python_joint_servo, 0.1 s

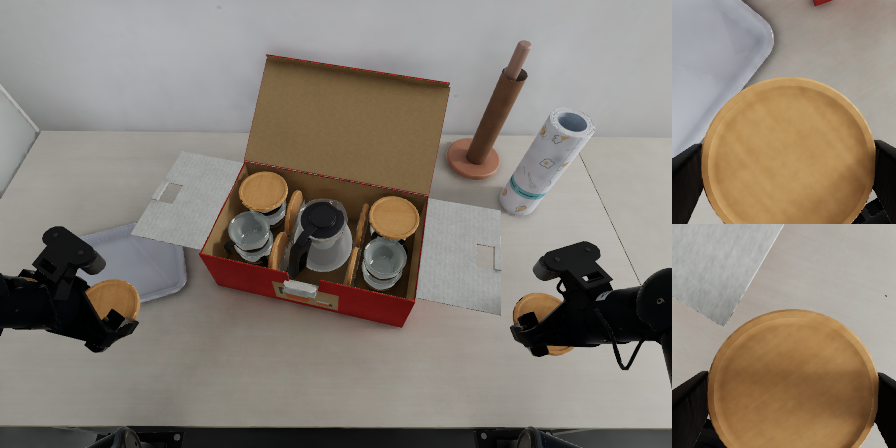R joints -20 58 -41 11 67 -42, 180 -325 168, 27 6 -96, 29 -96 2, 93. L joints 28 63 -45 -17 67 65, 203 339 169, 30 -14 -94, -53 -85 -5, 94. Camera 0 -1 718, 54 -1 -84, -1 -100 1
right.servo_j([-0.342, 1.010, -0.720, 0.193, 1.168, -0.727])
right.gripper.move(0.093)
left.servo_j([0.485, 1.106, -0.792, -0.296, 1.164, 1.139])
left.gripper.move(0.094)

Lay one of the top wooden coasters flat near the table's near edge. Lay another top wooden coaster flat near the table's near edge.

right.servo_j([-0.756, 1.067, -0.588, 0.275, 1.104, -1.176])
right.gripper.move(0.088)
left.servo_j([0.788, 1.124, -0.630, -0.342, 1.100, 1.410])
left.gripper.move(0.088)
